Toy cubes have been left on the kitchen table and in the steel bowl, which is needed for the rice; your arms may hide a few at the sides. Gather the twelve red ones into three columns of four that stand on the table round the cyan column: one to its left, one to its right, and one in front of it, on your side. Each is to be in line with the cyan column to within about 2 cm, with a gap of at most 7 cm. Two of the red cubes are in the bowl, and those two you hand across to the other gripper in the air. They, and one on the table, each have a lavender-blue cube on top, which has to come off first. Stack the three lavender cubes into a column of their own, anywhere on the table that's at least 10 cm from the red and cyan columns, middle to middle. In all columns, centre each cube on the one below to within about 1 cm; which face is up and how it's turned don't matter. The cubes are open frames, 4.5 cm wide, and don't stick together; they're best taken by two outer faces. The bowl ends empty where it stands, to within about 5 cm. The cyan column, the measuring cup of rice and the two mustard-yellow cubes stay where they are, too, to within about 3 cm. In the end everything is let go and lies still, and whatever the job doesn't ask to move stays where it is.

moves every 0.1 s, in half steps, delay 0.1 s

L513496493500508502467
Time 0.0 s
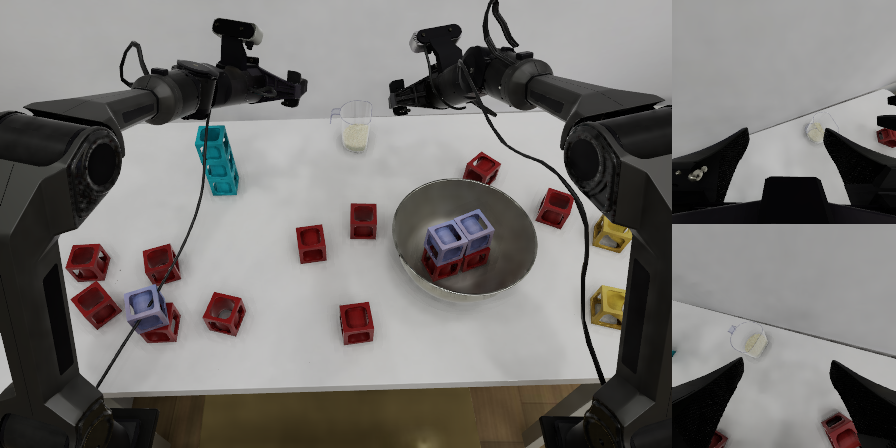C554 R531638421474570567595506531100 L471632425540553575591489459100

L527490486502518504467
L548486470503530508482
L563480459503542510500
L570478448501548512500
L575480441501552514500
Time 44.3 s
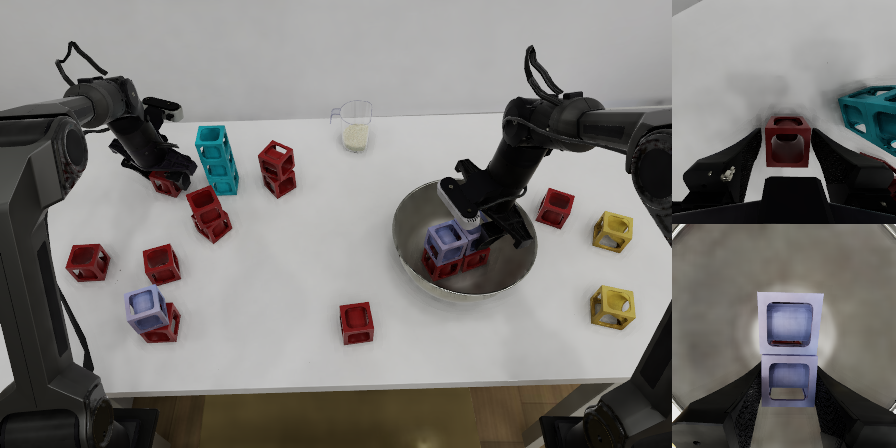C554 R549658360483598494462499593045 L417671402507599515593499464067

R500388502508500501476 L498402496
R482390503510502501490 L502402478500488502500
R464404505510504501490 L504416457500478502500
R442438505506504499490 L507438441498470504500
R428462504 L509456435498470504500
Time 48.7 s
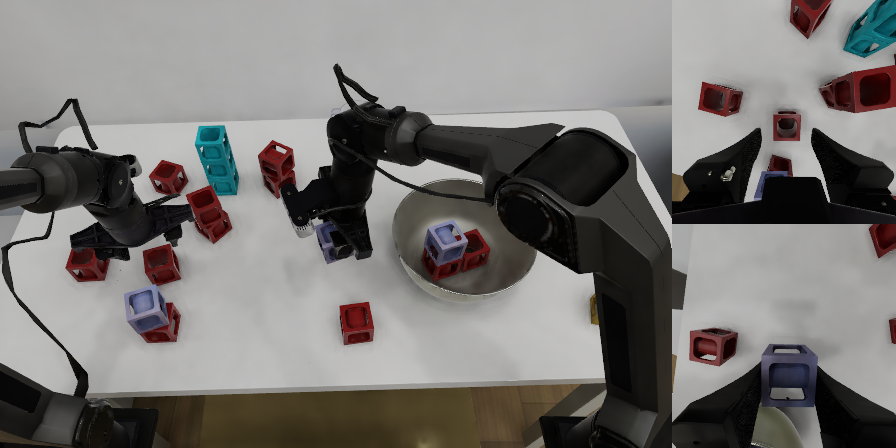C554 R494657356482598495467499594045 L423657354493597523595499531067

R485560489495498506490 L502536500
R491544491494498504490 L500538500
R497532492 L500538500
R499526492 L500538498
R501522492 L500534498
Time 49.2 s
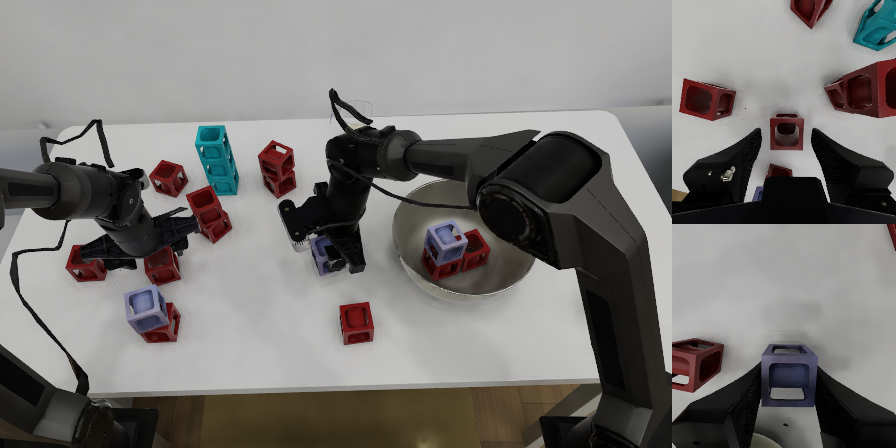C554 R492666355479598494467499594045 L423664354493597524595500531067

R501520492 L500530498
R501520492 L500526498
R503520492 L500524498
R503518492 L500524498
R503518492 L500524496
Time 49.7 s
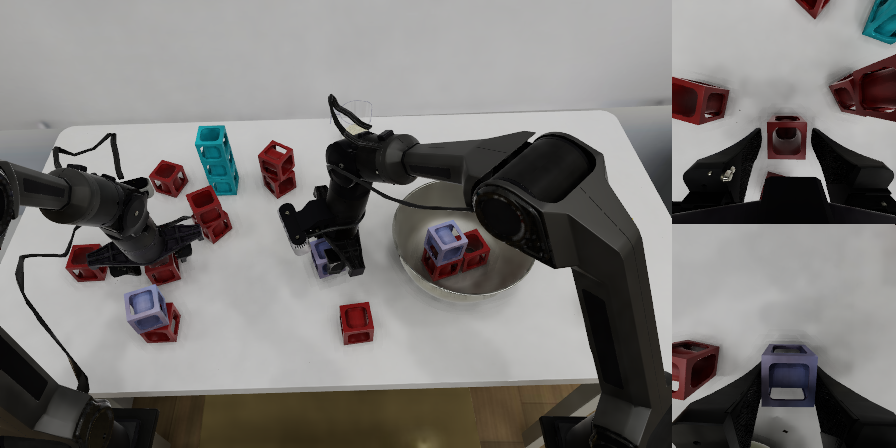C554 R491668355479598494467499594045 L423668355493597524595500531067

R503516492 L500518496
R503514492 L500512496
R503512492 L498510496
R503512492 L498508496
R503510492 L500506496
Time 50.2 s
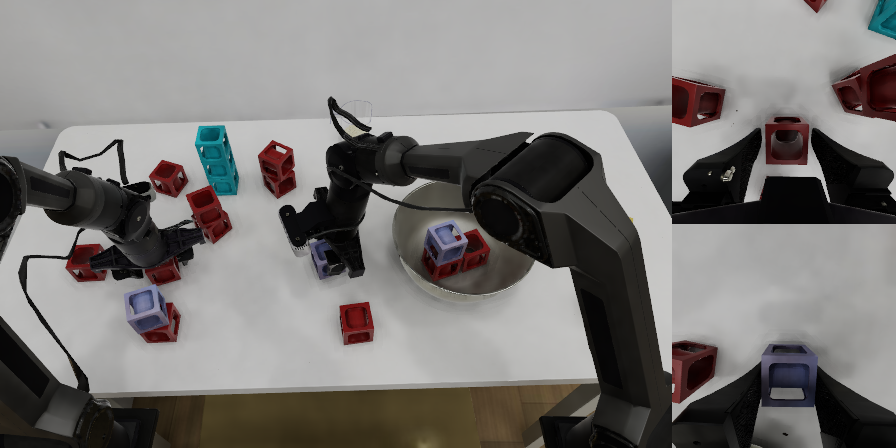C554 R491669355479598494467499594045 L423671354493597524595500531067

R503510492
R501508492
R502506496
hold
hold
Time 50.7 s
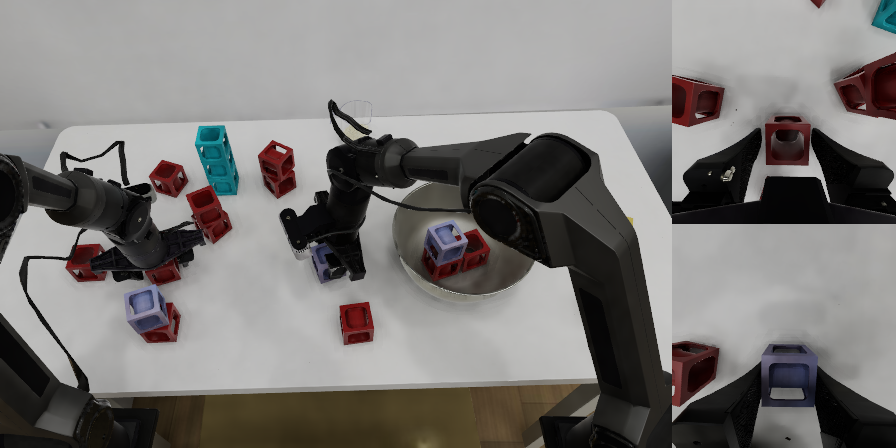C554 R492670354479597492466500594045 L423671354493597523595500531067

hold
hold
R500500500500502498524 L500500500500500500460
R500500500500502498524 L498500500500500500460
R500478500500502500517 L498486502500500500467
R500456500 L498472502500500502476
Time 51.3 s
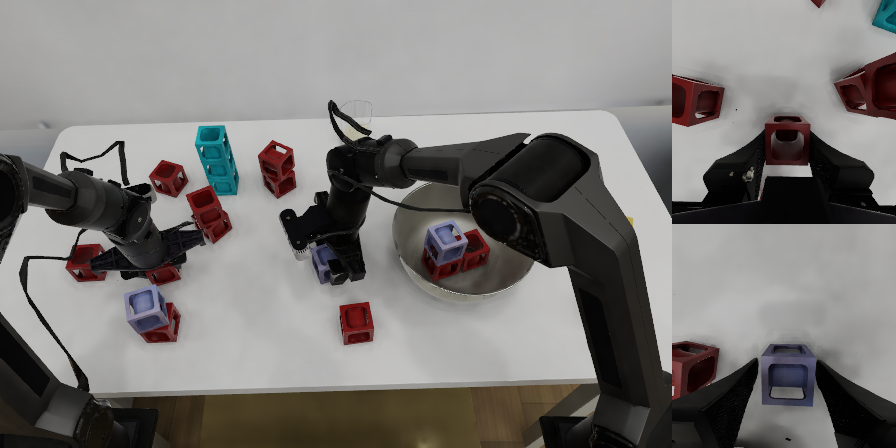C554 R492670354479597492466500594067 L423671354493597523595500531044

R508422503 L498448502500500502476
R516392505 L498430502500500500476
R537394507504498502500 L507422511
R555410511 L512422519500504500490
R569428512 L518426529500506500490
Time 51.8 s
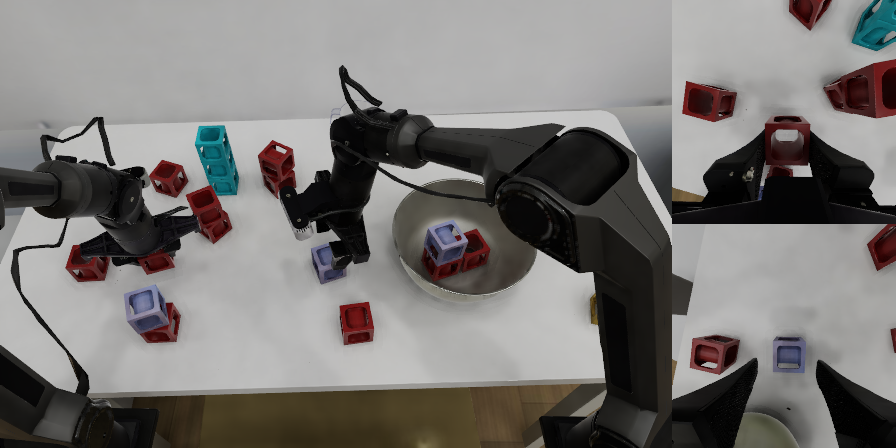C554 R493655354477597493466499594067 L423661355492597523595501530044

R575440508 L525430534500506500490
R579450503 L529432536500508500490
R580456501502498500500 L533432535502508500490
R586464501 L535432533502508498490
R587472503502496500500 L537432531500508498490
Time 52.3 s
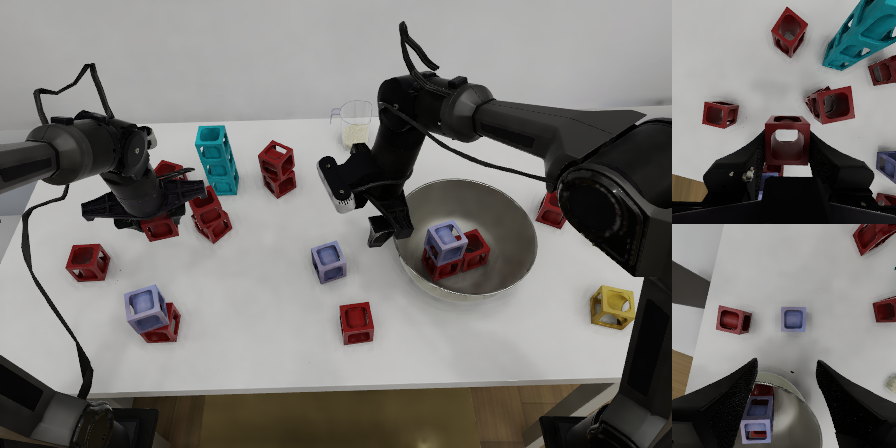C554 R507645356477597494467498594067 L428649363492597524597502526044

R588480501 L538430527500508498490
R586486499498496500500 L540434525498510498490
R582492495 L540446519498510496490
R570496494 L535458513498508496490
R558498493496496500500 L531468509498506496490
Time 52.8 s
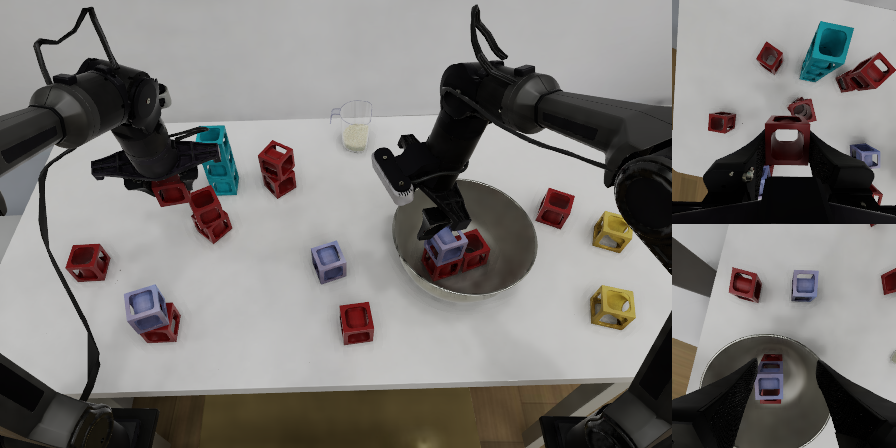C554 R525643357477597494465498594067 L435637369494597525598501520044

R536496495 L520480504
R530496494 L516490505498504498490
R527496492 L516496505
R529496492 L516496505
R526496494 L514496505500504498490
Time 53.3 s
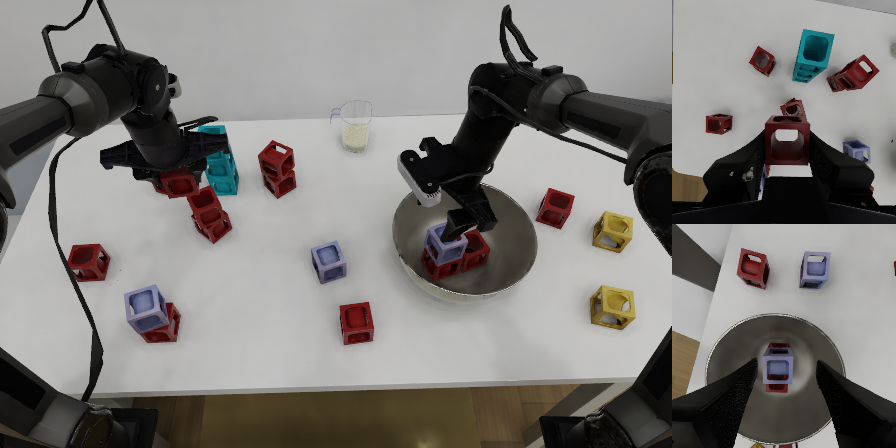C554 R532643356477597492464499593067 L438635370495597524598501518044

R524496494 L512496505
R522496494 L512496505
R522496496 L515494507500504498490
R520496498 L515492507
R514494499 L510492505
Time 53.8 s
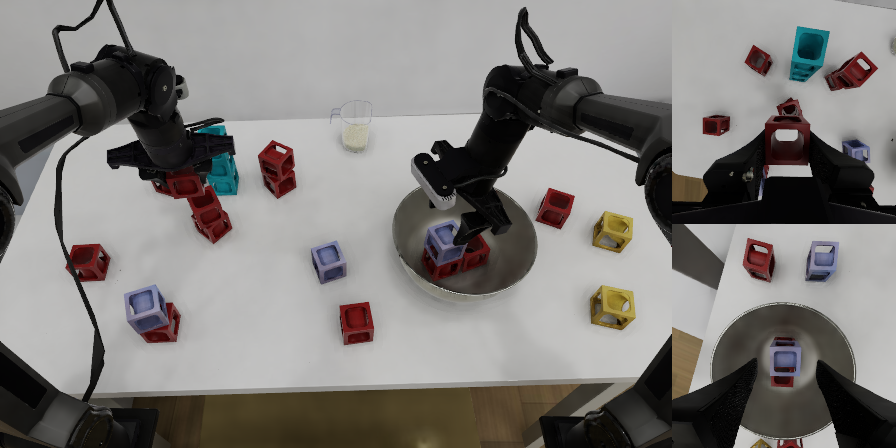C554 R536644355477597491463500593067 L440636371495597524599501516044

R508494499 L508492503
R504492500 L506492501
R504492500 L506492501
R504492500 L506492501
R504494502 L506494501
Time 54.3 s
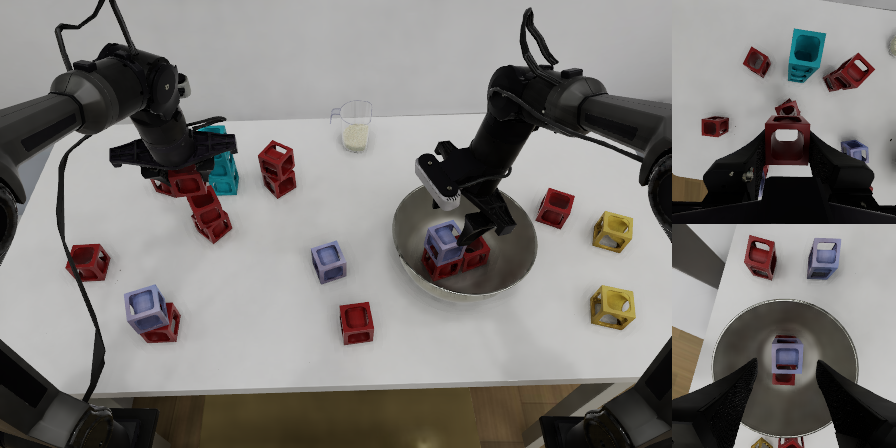C554 R537644355477597491463500593068 L440636372495597524599501515044

R502494500 L504496500
hold
hold
hold
hold
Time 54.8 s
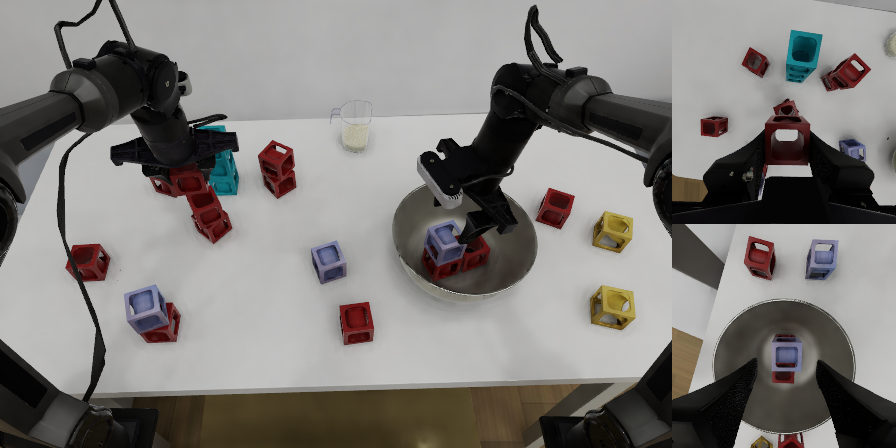C554 R537643355476597492464499593068 L441635372496597524599500515044

hold
R500520500498498502500 L499528510
R500534500496496502500 L498550520500498498490
R498542502 L498564526
R498538504 L498552522
R498540504 L497536514
R498542504 L497524508
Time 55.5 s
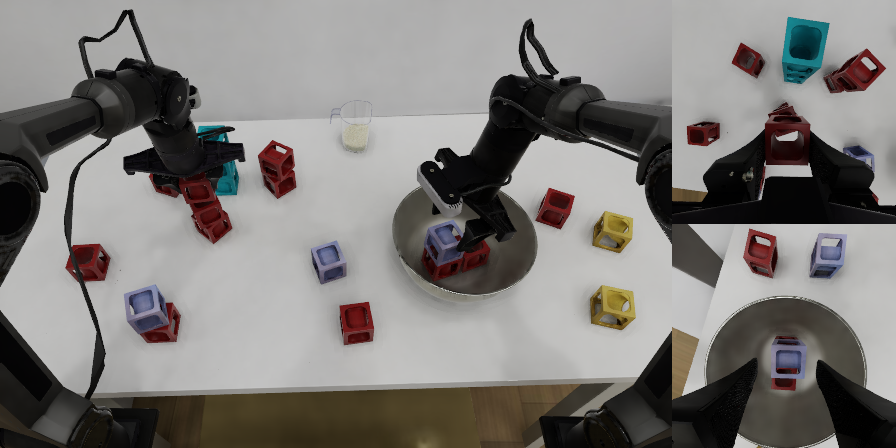C554 R537647355475596490462500592068 L442643374496597522599500515044

R500542502 L495520506
R500538502 L494518504
R500532502 L494516504
R500530502 L494516502
R500528502 L494514502
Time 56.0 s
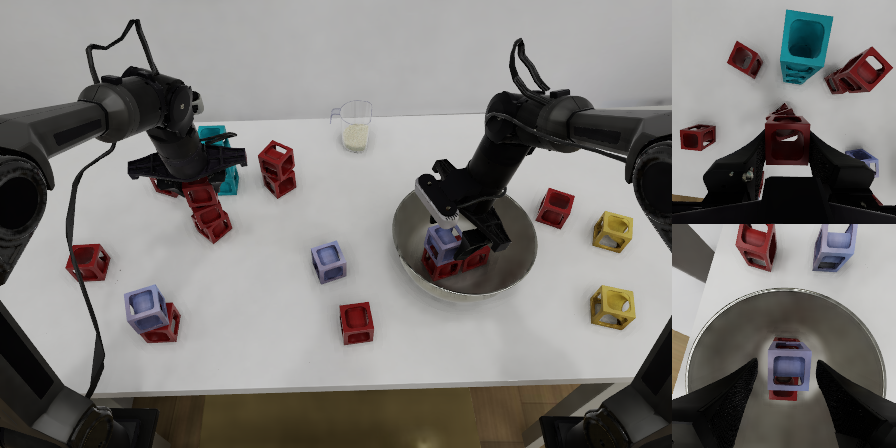C554 R537654355475596490462499592068 L442646375497597523599500514044

R500528502 L494514502
R500528502 L494514504
R498522502 L494512504
R500516502 L494510502
R500510502 L494506502
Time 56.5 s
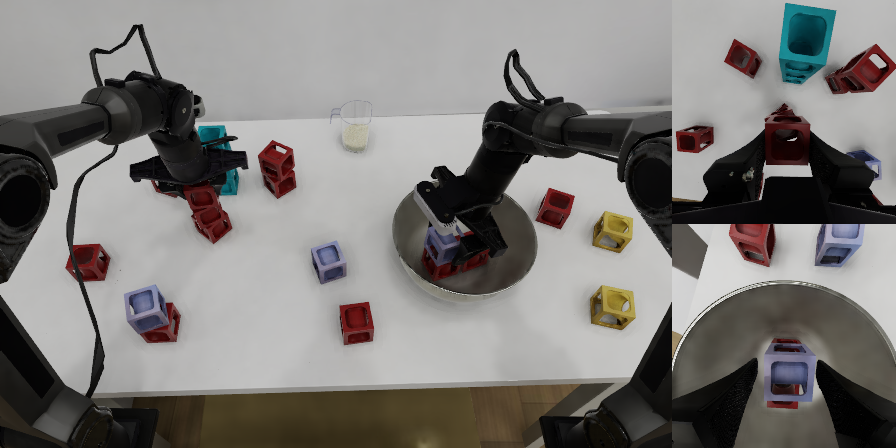C554 R537657355475596491462499592068 L442648375497597523599500514044

R500510500 L494506502
R500510500 L494506502
R500510500 L494506502
R500508500 L494504502
R500504500 L496504502
hold
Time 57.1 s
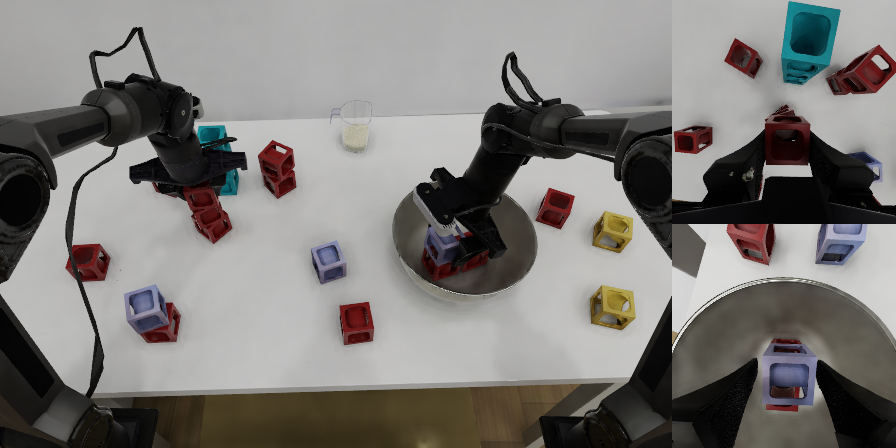C554 R537658355475596490462500592068 L441648375497597523599499515044

hold
hold
hold
R500500500500500500460 L498498500500500500524
R500500500500500500460 L498498500500502500524
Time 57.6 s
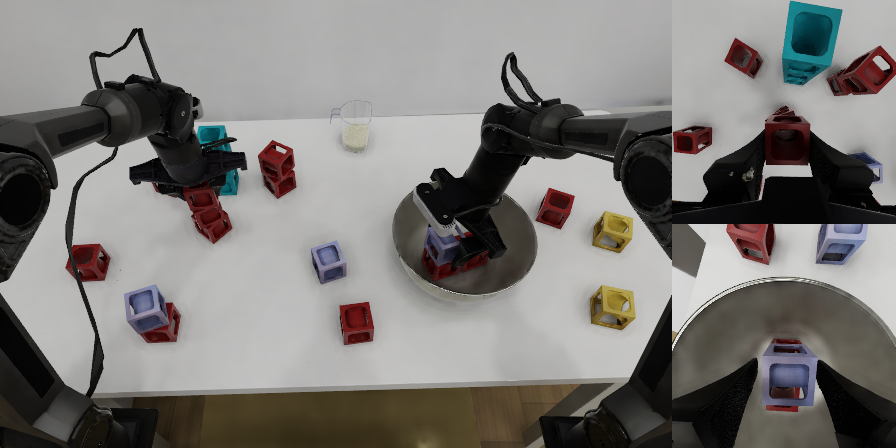C554 R537658355475596490462500592060 L441649375497597524599499515047

R498482500500500500468 L500478500500500500518
R498466500500500500476 L500458500
R500436500500500500476 L502424498
R500408500500498500476 L501398494502498500500
R484412503502504500490 L495412468502496502500
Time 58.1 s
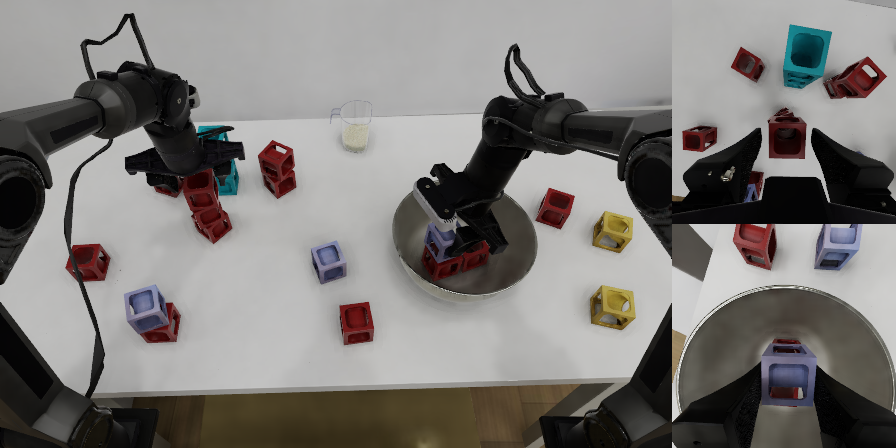C554 R537654355475596489461500592045 L441642377497597525599499516067

R468428505502512498490 L489440445502492502500
R450450506502518496490 L482470429500490502500
R440462505502518496490 L481490421500490502500
R436472503500520496490 L481500419500490502500
R436480503500520498490 L481504421502492502500
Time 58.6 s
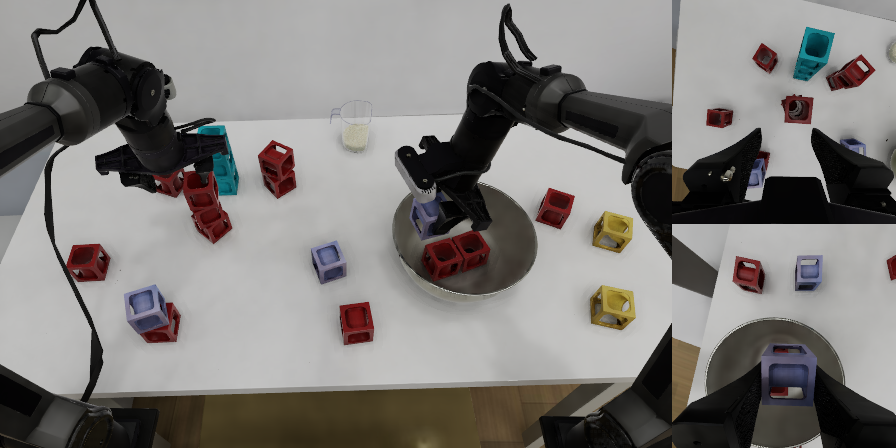C554 R529643357475596493470499595045 L437633365494596526598500522067

R436486499500520498490 L482508427504492502500
R436488499500520498490 L482510431506494501500
R436488499500520498490 L480514431506494501500
R434490500502522500490 L480516433506494499500
R433492496502520500490 L481520435506494499500
